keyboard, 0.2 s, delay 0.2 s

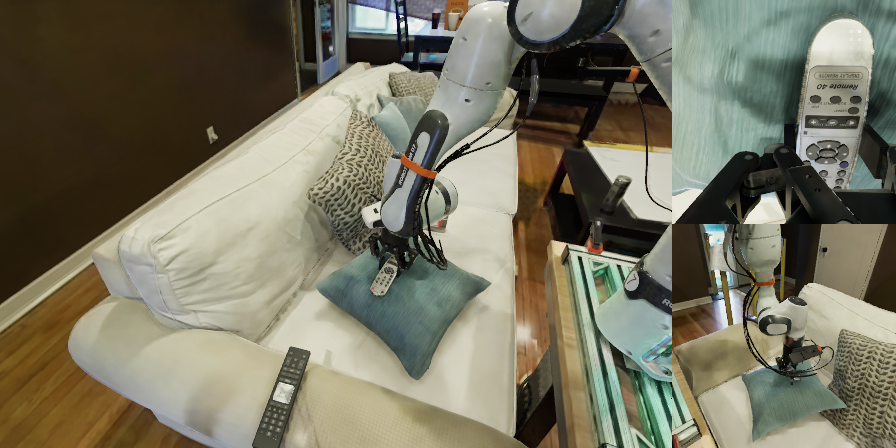R 141 687 695, -3 100 -3, 83 0 -55, 46. Camera 844, -1 60 80, 100 1 0

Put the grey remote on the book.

> d1 r27 w4 x40
